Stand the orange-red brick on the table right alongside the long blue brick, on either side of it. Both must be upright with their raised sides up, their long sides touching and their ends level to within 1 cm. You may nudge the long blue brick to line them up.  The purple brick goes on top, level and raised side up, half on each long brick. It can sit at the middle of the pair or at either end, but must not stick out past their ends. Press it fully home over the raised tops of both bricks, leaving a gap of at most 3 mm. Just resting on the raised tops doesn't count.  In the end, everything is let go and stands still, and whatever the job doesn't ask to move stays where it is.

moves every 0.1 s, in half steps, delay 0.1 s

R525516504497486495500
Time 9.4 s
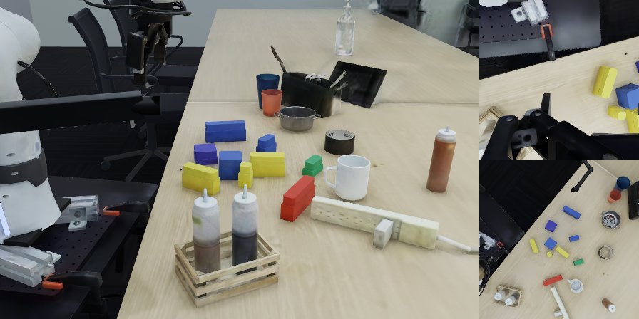C524 R457555474486596526525478594089e349470454

R549534509493474489500
R552536508493472489500
R561544510490468490491
R571548508490462487491
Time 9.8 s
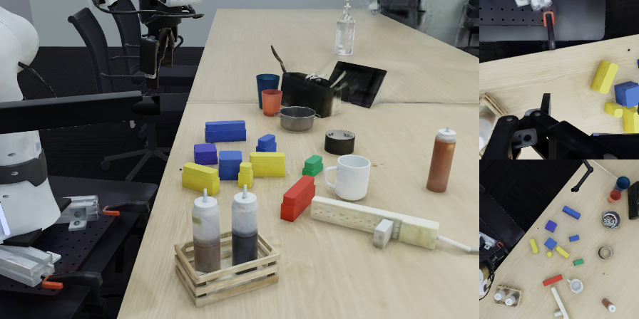C524 R463560475489597522513479597087e354467453

R562538506492468488493
R568538508492464488495
R577538510491460485495
R568530511493466487500
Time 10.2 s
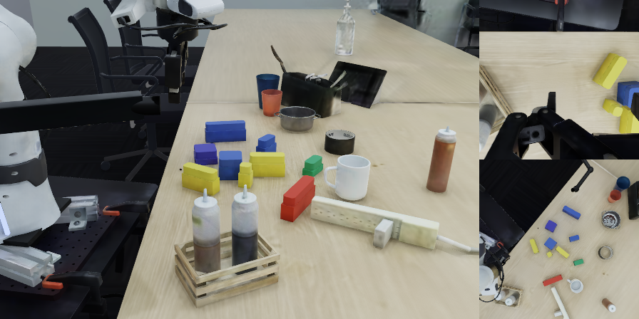C524 R472567476493598517495483598074e363463453

R574536513493464487495
R580540512494462485495
R571532510496466486500
R575538511496464486500
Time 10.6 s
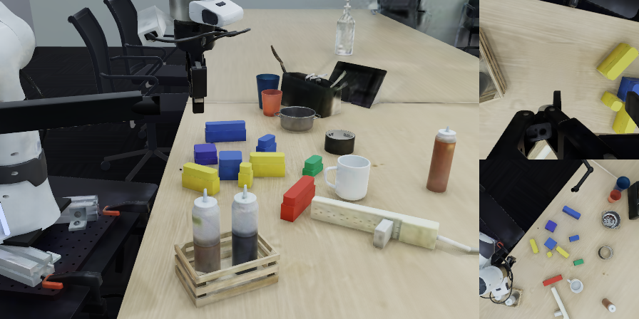C524 R481573478499599513478487597069e373460453

R581540514495462483500
R572534512497468485500
R576540514498466486491
R581544514500462484491
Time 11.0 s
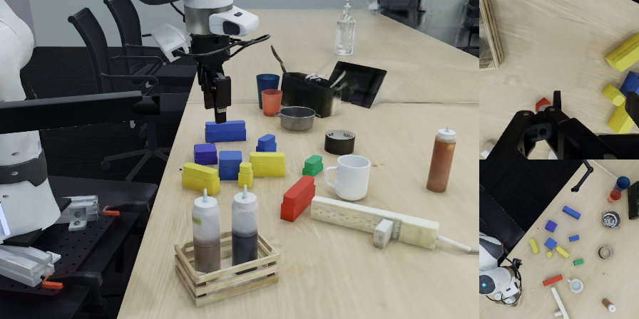C524 R490579480505599512462491592067e384458454

R575538511500466487493
R580544512501466486496
R586548514504464485495
R580546515504466485500
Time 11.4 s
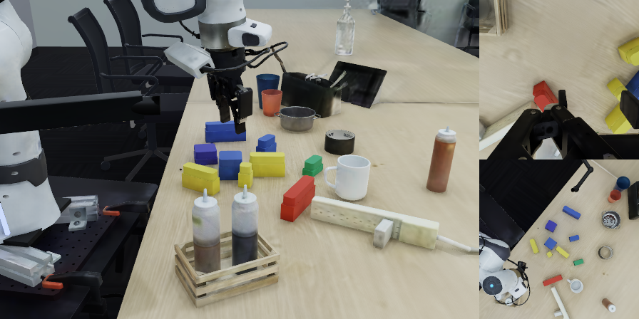C524 R500585481510599513446495584056e396457455

R584552516504468488500
R586556517504466488500
R590558518504466488500
R593564518506466489493
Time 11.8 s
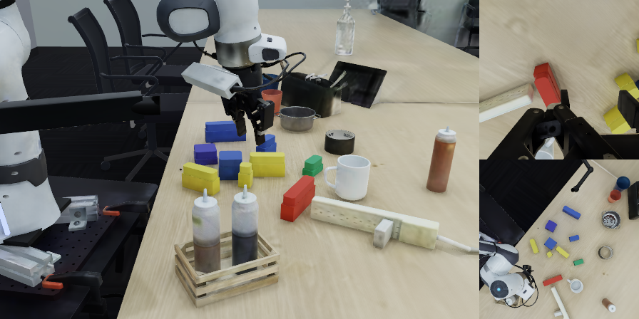C524 R510593483514598517432497573055e409459458

R594568516506468489493
R593566515505470491495
R577552513503476492500
R567546512502480494500
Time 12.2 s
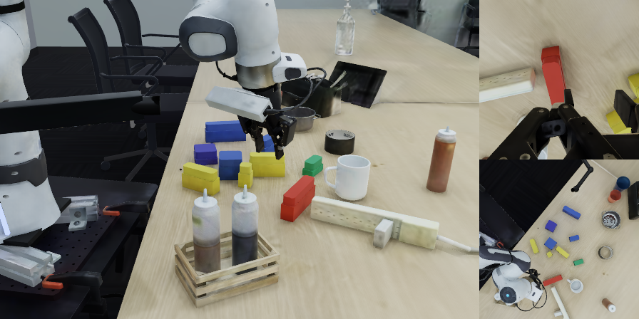C524 R520602485515597521422498563048e423463461

R560540512502482494500
R554534510504484495500
R551530507504488495500
R545524505504490495500
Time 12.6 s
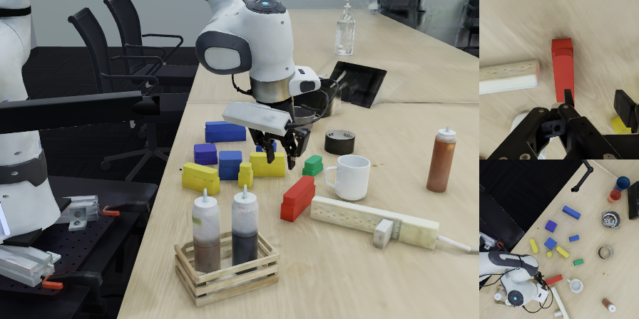C524 R525608486514597522417499556048e431467462

R539520506502492497500
R535516505502492497500
R533514506502494497500
R532514505504494495500
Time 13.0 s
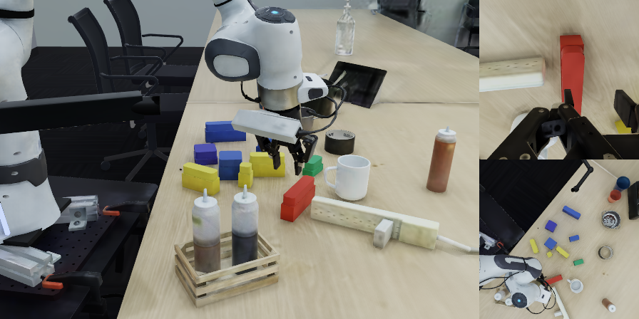C524 R528611486513596523415499553048e436469463

R530514504504494495500
R526510503502496497500
R523504503
R520500503
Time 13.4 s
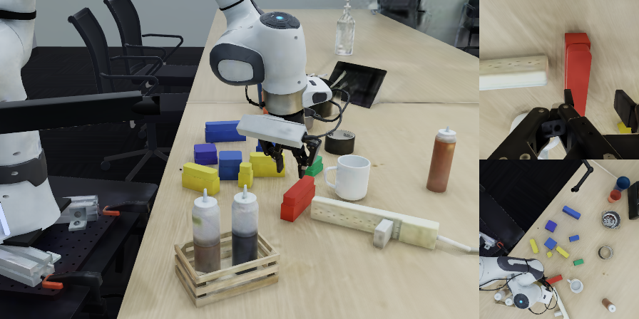C524 R530613487513596523414499552048e438471463

R517498501
R514498501
R514498501
R512500502
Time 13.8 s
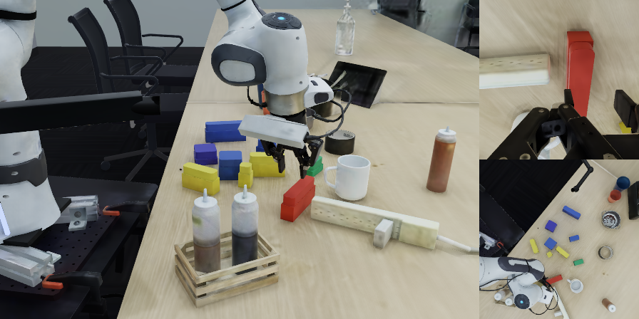C524 R531612487514596523414500551048e439471463

R509500502
R504502501
hold
hold
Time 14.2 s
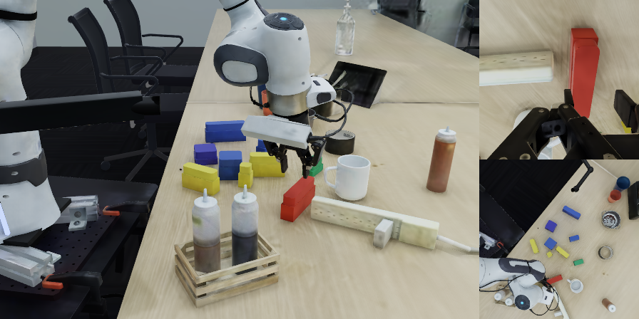C524 R532613487514596524414500551048e439471463

hold
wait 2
R508524512
R518550522500498500500
R518550522
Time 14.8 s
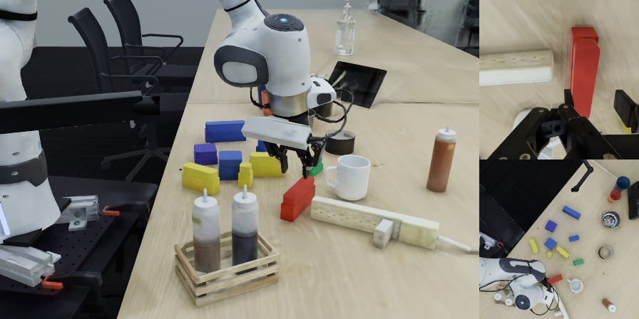C524 R532614488514596524414500551048e441473463

R519562521
R519566518
R517554514
R513542510
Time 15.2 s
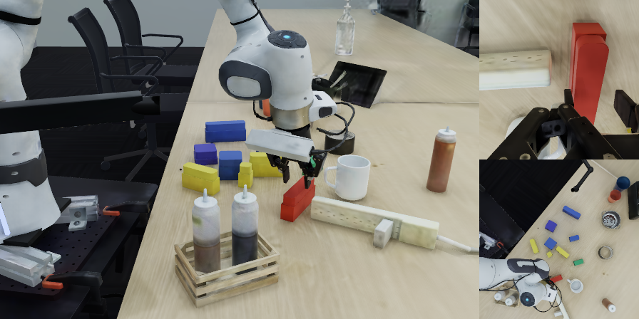C524 R534623491514596524414500550048e447477464

R511522506
R509508502
R507500501
R504498501
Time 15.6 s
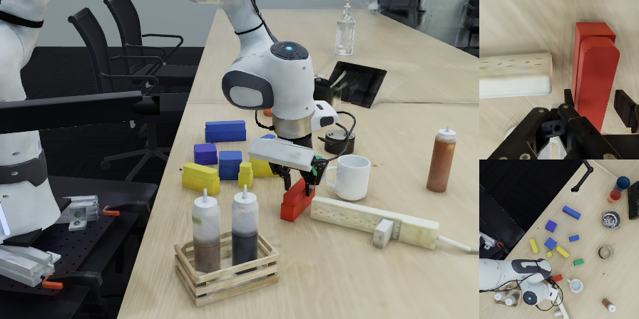C524 R535626492514596524414500550048e450480465

hold
hold
R500500500500500500460
R498500499500500500460
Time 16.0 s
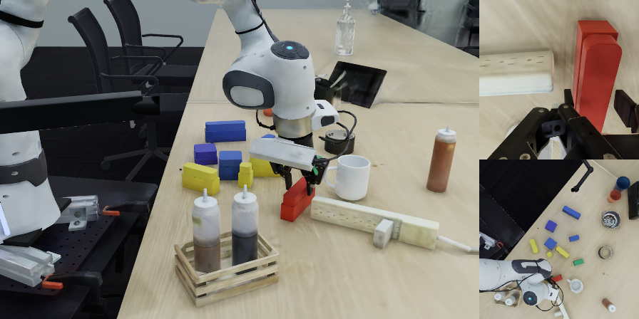C524 R536626492514596524414500550046e450480465

R498500499500500500460
R498500499500500500465
R498500499500500500475
R498500499500500500476
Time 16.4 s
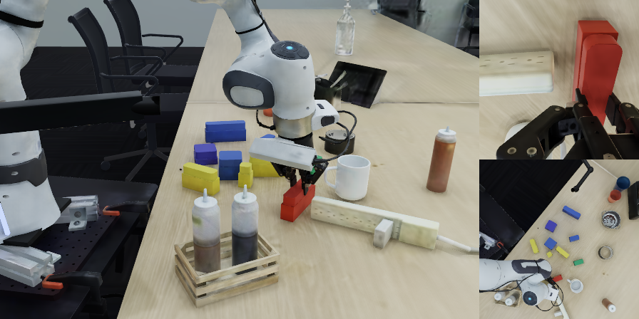C524 R536626492514596524414500550024e449479465

R498500499500500500476
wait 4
R498452499
R498404499
R490362515500504500490
R474336530499508502490
R450364553499516504490
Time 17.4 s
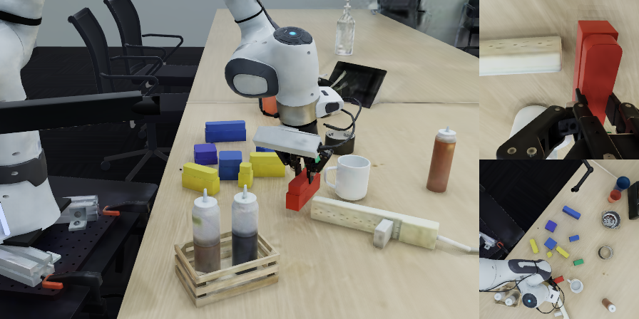C524 R539613493516595525414501551024e443475465

R431404568498520506490
R421444573498524506490
R433472549495520506490
R440486547495522503490
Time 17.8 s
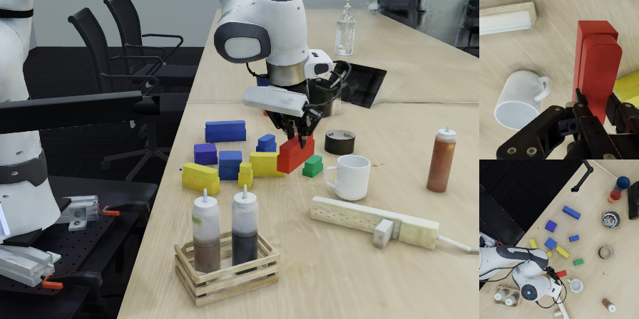C524 R532601506517595525418500558024e433468467

R446490549495524503490
R444492560496526502490
R452490551497522500490
R452490554497522500490
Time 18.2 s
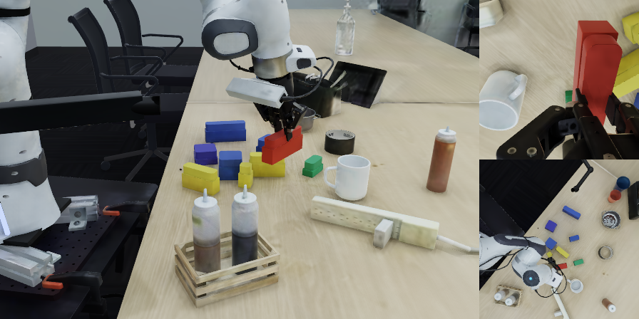C524 R526601516519596523424499565024e430467470

R451488555497524500490
R447488563497528500490
R455488551497522500490
R452488554497524500490
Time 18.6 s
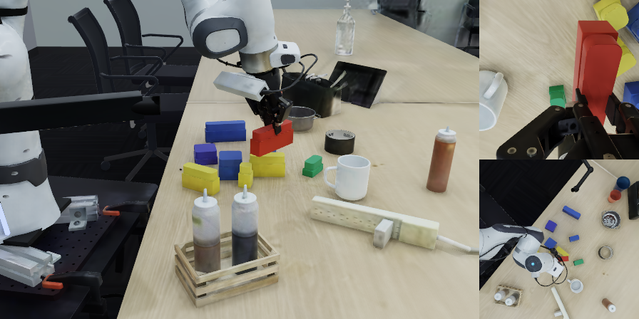C524 R520601527520596521431499573024e427467473

R452488557497524500490
R449488564498528499490
R456490552498522499490
R456490555498524499490
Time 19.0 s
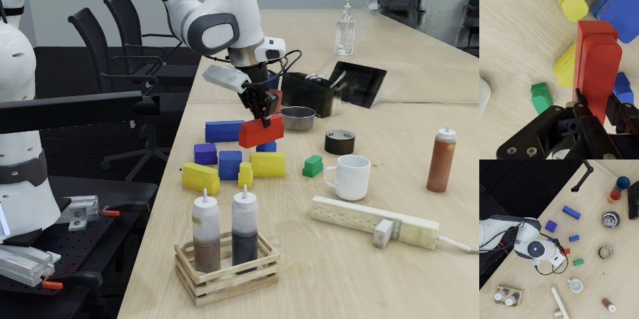C524 R514600537522596518439499579024e425467477

R456492555498524499490
R455492566498528499490
R464494555498522499490
R465494559498524499490
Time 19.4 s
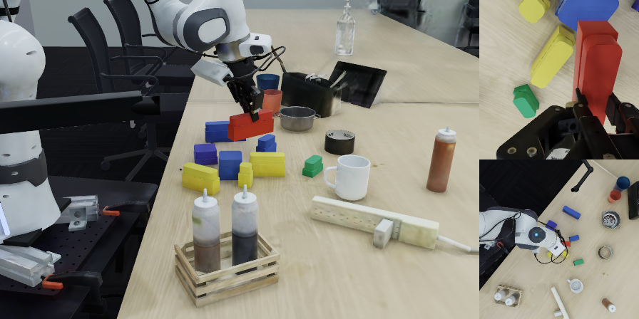C524 R508600546524596516446499584024e422467480

R469496562497524500490
R468498572497528500490
R474500558497522500490
R474502561494524501490
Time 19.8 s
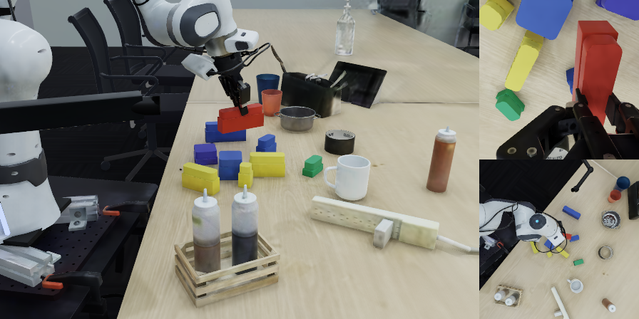C524 R501599558525596515456498590024e419467485

R473502563494526501490
R471500572493528499490
R478500559493524499490
R477500561494524498490
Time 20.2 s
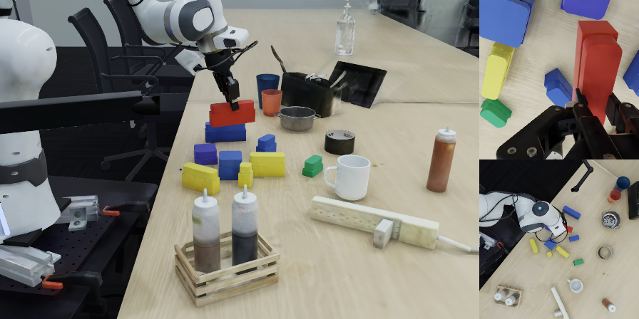C524 R495600568525596513465497594024e417469490

R477500564494526498490
R476498565494526498490
R480498558492524497490
R488510547492520497490
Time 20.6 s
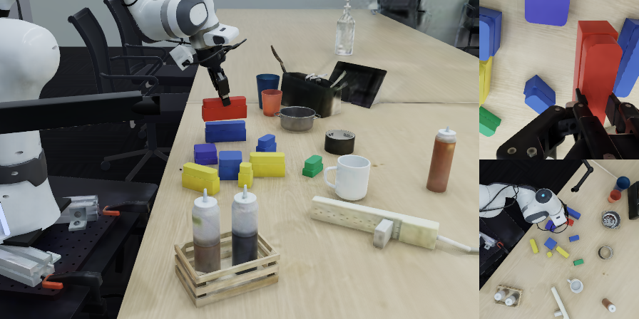C524 R489600578526596510474496596024e415471495

R497520533492518497490
R501526524492514497490
R505526517492514497490
R503522515494512495490
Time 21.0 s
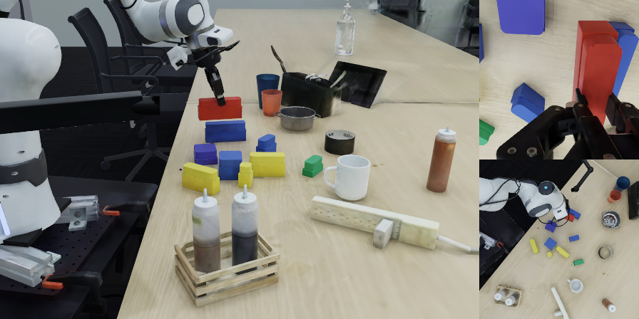C524 R487603583526596509479497598024e415474500

R503516512494512495490
R501512511494510495490
R503508510494510495490
R503508510494510495490
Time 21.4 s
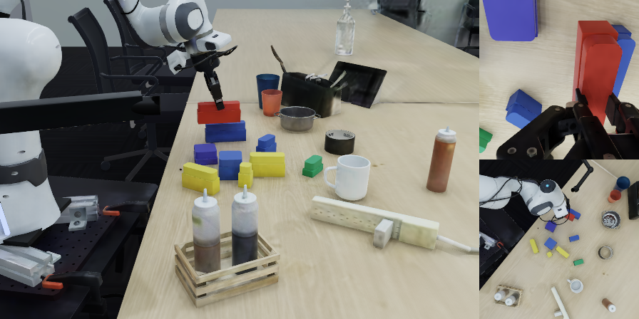C524 R486606586526596508481497598024e415476503

R505506507495508496490
R506502502495508496490
R507500501495506496490
R506496499495506496490
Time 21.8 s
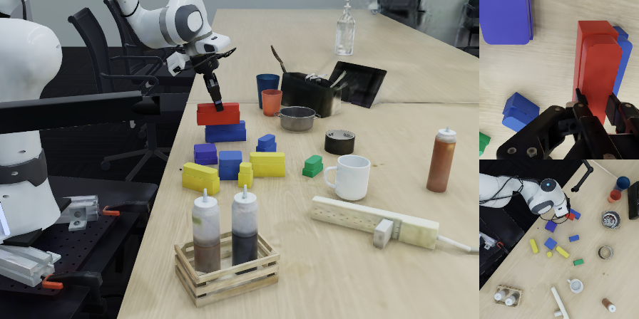C524 R486608587526596507482497598024e415477504

R506496499495506496490
R507496498495506496490
R505496497495506496490
R505496497494506498490
R504498498494504498490
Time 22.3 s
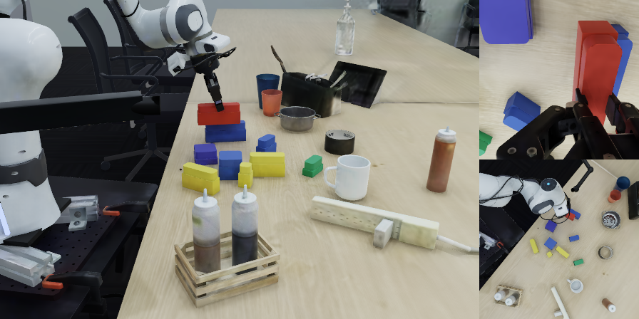C524 R486607587527596506484499599024e414478504

hold
hold
hold
hold
